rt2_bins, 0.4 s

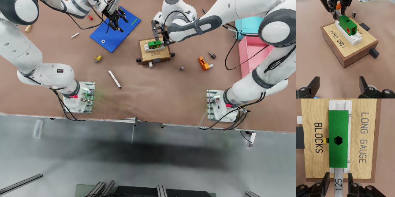R 365 -78 122, 1 -2 -100, 97 24 0, 34. L 439 204 161, -21 -65 -73, -95 31 0, 73. Camera -246 9 1035, 22 1 -98, 6 -100 0

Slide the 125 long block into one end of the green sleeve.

0 137 91 133 169 138 128 154 128 128 128 128 128 128 33
